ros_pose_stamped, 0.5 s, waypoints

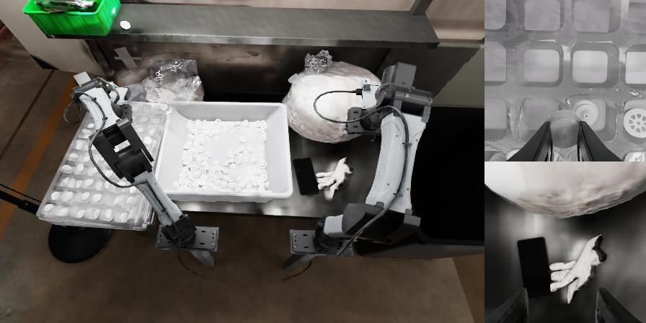R 276 -280 306, 44 0 -90, -1 -100 -1, 46. L 395 486 146, 38 -3 -92, -3 -100 2, 20. Camera -178 38 901, 48 1 -88, 4 -100 0
right_pose: {position: {x: 0.2755, y: -0.2797, z: 0.3059}, orientation: {x: -0.974, y: 0.004, z: -0.227, w: 0.002}}
right_gripper: {position: 0.0459}
left_pose: {position: {x: 0.3947, y: 0.4858, z: 0.1461}, orientation: {x: 0.980, y: -0.014, z: 0.196, w: 0.015}}
left_gripper: {position: 0.0199}

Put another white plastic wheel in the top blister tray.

right_pose: {position: {x: 0.2758, y: -0.2796, z: 0.3061}, orientation: {x: -0.974, y: 0.004, z: -0.227, w: 0.002}}
right_gripper: {position: 0.0461}
left_pose: {position: {x: 0.3967, y: 0.5459, z: 0.1470}, orientation: {x: 0.975, y: -0.031, z: 0.219, w: 0.016}}
left_gripper: {position: 0.0155}
